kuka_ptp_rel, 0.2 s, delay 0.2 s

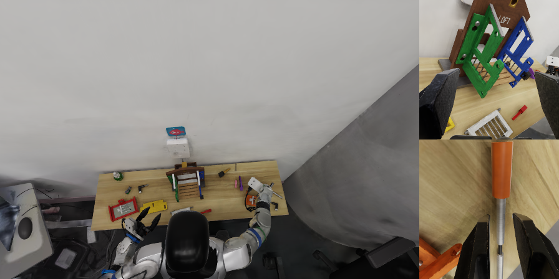R joints -43 -42 40 62 -5 13 24, 305 -362 20, 40 -24 -88, 71 -52 47, 18. L joints 41 56 -10 -17 -62 -35 -32, 161 181 196, 83 -54 -13, -46 -80 38, 63. Camera 30 -40 1205, 43 -2 -90, -1 -100 2

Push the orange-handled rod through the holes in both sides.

R: PTP_REL {A1 -0.09, A2 -0.06, A3 -0.03, A4 0.22, A5 -0.01, A6 -0.23, A7 0.09}
R: GRIP(17.3)
L: GRIP(64.6)
